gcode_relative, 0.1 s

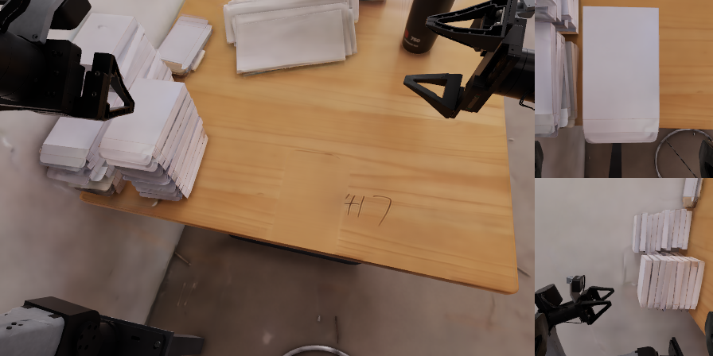R 429 -104 226, 20 98 0, 5 -1 -100, 97. L 270 293 266, 40 -2 -92, 0 -100 2, 97. Camera 63 1 546, 43 18 -88, 20 -98 -10

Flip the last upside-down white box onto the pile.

M2
